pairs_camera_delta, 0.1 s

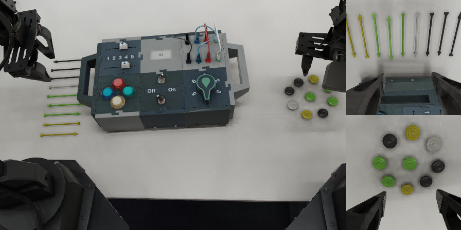R 332 -94 708, 8 45 89, -96 -20 19, 60. L -285 -110 727, 18 42 89, -2 -90 43, 59. Camera 706, -8 -44 -90

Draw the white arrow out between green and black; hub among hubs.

R: position x=+1 y=-6 z=-3 rotation rx=+0.1 ry=+0.4 rz=+0.6 grip=+1 | L: position x=+3 y=+2 z=-1 rotation rx=-0.8 ry=-1.0 rz=+0.4 grip=+1
